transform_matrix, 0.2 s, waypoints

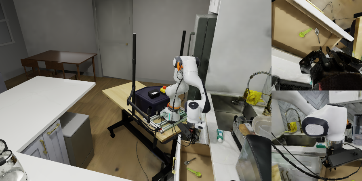R 419 -262 218, 6 13 -99, -93 36 -1, 26. Camera 998 -1245 1178, -72 53 -44, 60 80 0
matrix: -0.351 -0.935 0.058 0.419 -0.925 0.356 0.133 -0.262 -0.145 -0.007 -0.989 0.218; gripper: 0.026

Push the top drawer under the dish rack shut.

matrix: -0.547 -0.831 0.102 0.371 -0.820 0.556 0.138 -0.297 -0.171 -0.008 -0.985 0.231; gripper: 0.018
